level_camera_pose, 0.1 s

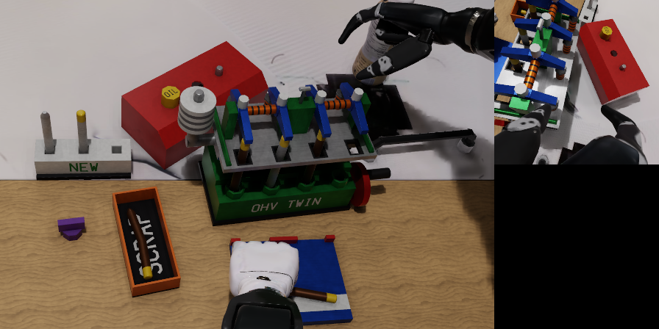R 236 556 634, -64 76 -14, -39 -17 90, 52, tips -1 82 174, -2 149 179, -14 100 120, -32 100 119, -50 103 119. L 166 738 368, 33 94 9, -4 -8 100, 10, tips -1 105 161, -4 136 172, 7 102 116, 26 106 115, 44 111 111. Camera 759, 13 78 61, 99 -16 0
R559639408436576486461483590052t500500500i500500500m500500500r500500500l500500500 L542685342533594509496492600010t500500500i500500500m500500500r500500500l500500500

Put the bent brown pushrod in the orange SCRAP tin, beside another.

R559639408436576486461483590057t500501500i500499500 L541685342533594509495492600000
